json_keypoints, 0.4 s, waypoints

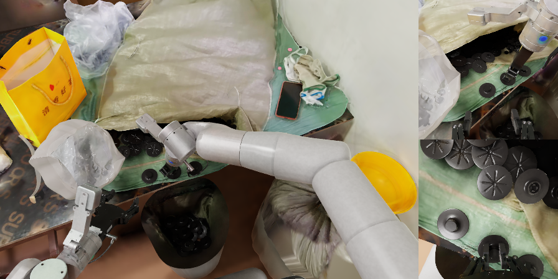R 514 17 29, 22 12 -97, 45 -89 -1, 15. L 418 160 133, 70 -50 -50, -58 -82 0, 62. Camera 116 19 876, 48 -15 -87, -29 -96 0
{"right": {"points": [487.9, 2.4, 145.5, 506.0, 32.8, 29.5, 521.9, 1.3, 29.1]}, "left": {"points": [333.1, 220.5, 192.7, 393.9, 126.8, 132.7, 441.5, 193.8, 132.5]}}

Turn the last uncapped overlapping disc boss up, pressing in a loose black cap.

{"right": {"points": [487.2, 3.6, 145.4, 502.3, 38.7, 29.1, 523.9, -4.3, 28.9]}, "left": {"points": [333.1, 220.6, 192.9, 393.9, 126.8, 132.6, 441.5, 194.1, 132.4]}}
